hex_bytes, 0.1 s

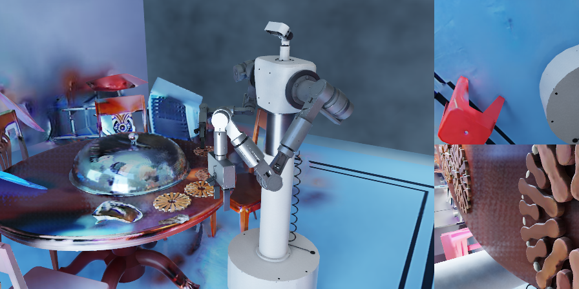R -90 822 2299, 0 47 -88, -1 88 47, 93. L 16 712 1329, 2 100 -1, -34 2 94, 94. Camera 882, 0 34 94, 100 0 0

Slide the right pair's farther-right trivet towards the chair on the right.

7FB81B7CF800800800000800800800800800800000
